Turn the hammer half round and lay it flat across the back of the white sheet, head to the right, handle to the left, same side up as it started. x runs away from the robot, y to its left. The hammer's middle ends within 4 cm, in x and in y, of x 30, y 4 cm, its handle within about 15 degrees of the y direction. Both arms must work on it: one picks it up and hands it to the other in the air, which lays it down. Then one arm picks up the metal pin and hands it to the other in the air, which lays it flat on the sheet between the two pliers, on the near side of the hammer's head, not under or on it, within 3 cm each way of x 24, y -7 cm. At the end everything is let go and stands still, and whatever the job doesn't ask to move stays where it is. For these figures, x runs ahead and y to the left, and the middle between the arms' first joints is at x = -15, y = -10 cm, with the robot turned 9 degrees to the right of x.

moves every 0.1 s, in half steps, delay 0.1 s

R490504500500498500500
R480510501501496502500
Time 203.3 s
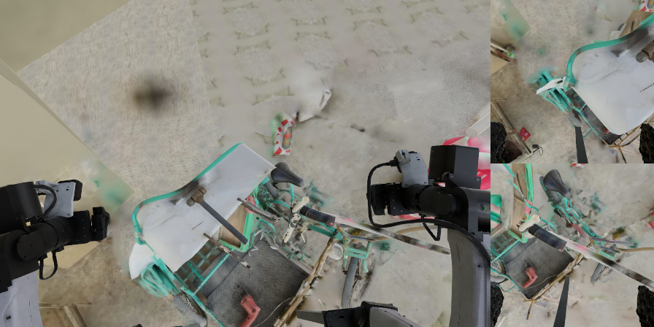C562 R582657311494589544599501511094 L404654296493587548599501511094

R456522502503492500500
R437526505507488502500
R411530507513484503492
R396532512517484505492
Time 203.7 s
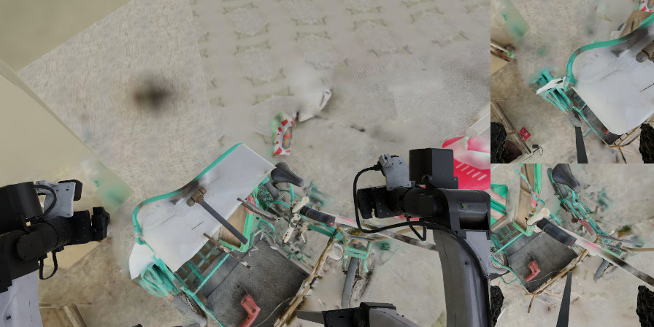C562 R574663311490591541598503518093 L404654296493587548599501511094

R380540517517482505490
R372544523519482505494
R369544529521484506492
R367544530523484510495
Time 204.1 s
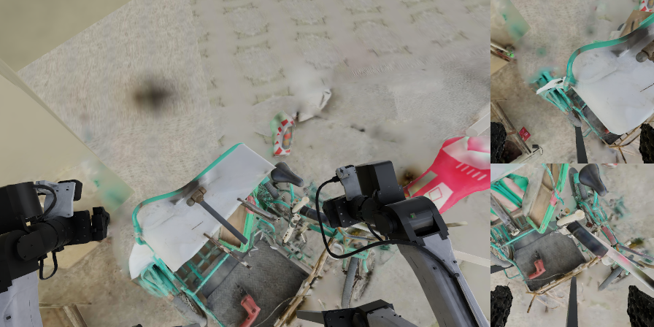C562 R554673310483590540594503534081 L404654296493587548599501511094

R365542534522484511492
R361548538520484509495
R356552539519484511492
R355554537519482511495
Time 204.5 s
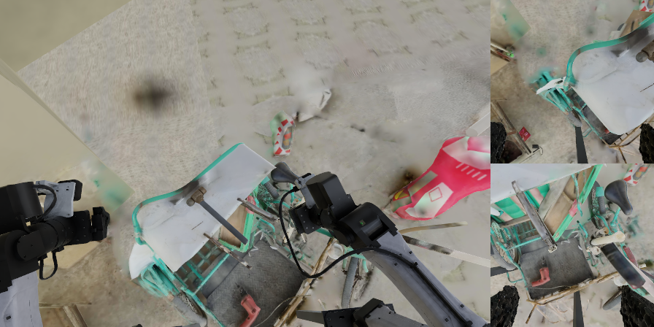C562 R532683311475587541588503548071 L404654296493587548599501511094

R354552535520482512492
R353550534520480512495
R350550531518478513492
R349550529518478513494
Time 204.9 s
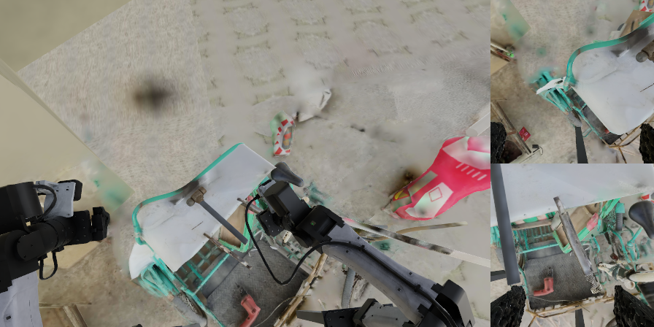C562 R512694313469586541582502558063 L404654296493587548599501511094

R352544530518478513493
R349530532521478516495
R361508535522480518495
R378498534519480518500
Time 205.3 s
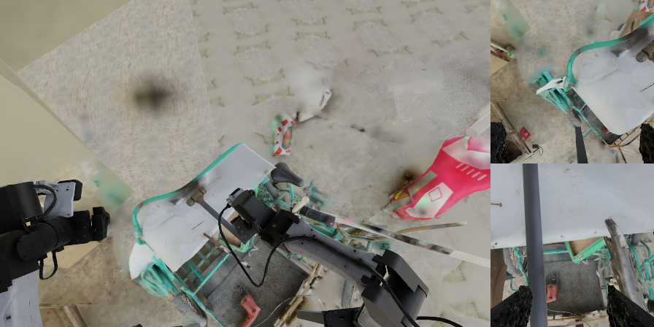C562 R490709314462584538573502569054 L404654296493587548599501511094

R407492528517484515500
R426490523514488512500
R447486514510490510500
R459482510509492508500
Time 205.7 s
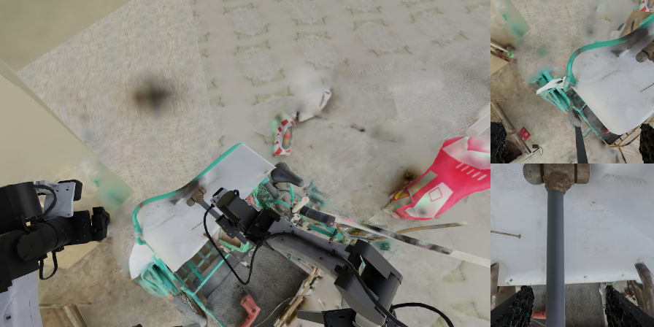C562 R479712317457581540568501573052 L404654296493587548599501511094

R468480508509494508500
R472480507506496508500
R473482509506496508500
R475482507505496506500
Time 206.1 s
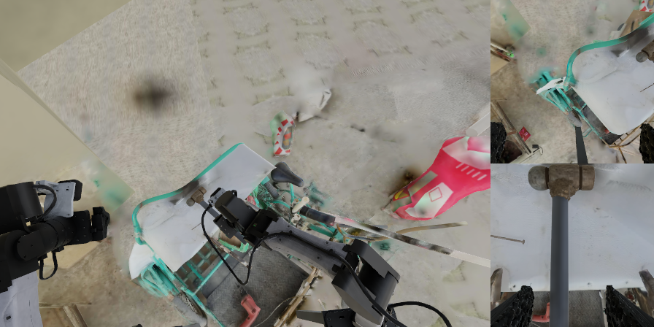C562 R478712317456580540568501574052 L404654296493587548599501511094

R478486508505496506500
R484492503504496505500
R493498501
hold
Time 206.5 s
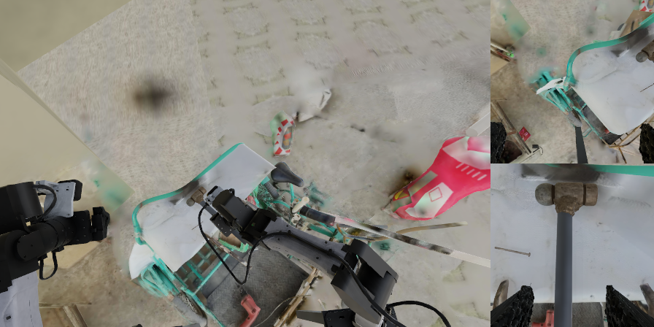C562 R475710318453578542567500574052 L404654296493587548599501511094

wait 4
R499512498
R496522498
R493542498
R493560495
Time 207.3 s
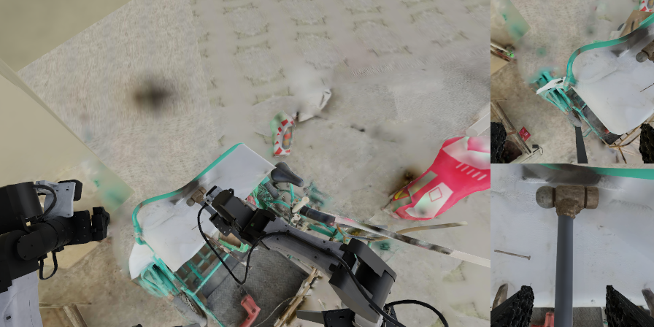C562 R474710318452577542566500575052 L404654296493587548599501511094

R498552494
R505556491
R507550492
R508546494
